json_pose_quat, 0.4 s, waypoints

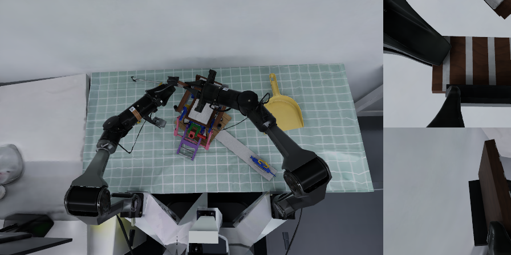R 384 52 316, 45 85 -29, -88 37 -29, 10. L 384 127 301, 68 -72 -12, 45 54 -71, 63. Camera 0 -11 1062, 30 6 -95, 1 -100 -6
{"right": {"position": [0.384, 0.052, 0.316], "rotation": [0.550, -0.515, 0.617, 0.225], "gripper": 0.010}, "left": {"position": [0.384, 0.127, 0.301], "rotation": [0.460, 0.006, 0.748, -0.479], "gripper": 0.063}}

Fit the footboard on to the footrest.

{"right": {"position": [0.385, 0.054, 0.312], "rotation": [0.548, -0.514, 0.619, 0.228], "gripper": 0.000}, "left": {"position": [0.385, 0.127, 0.301], "rotation": [0.460, 0.005, 0.747, -0.479], "gripper": 0.022}}
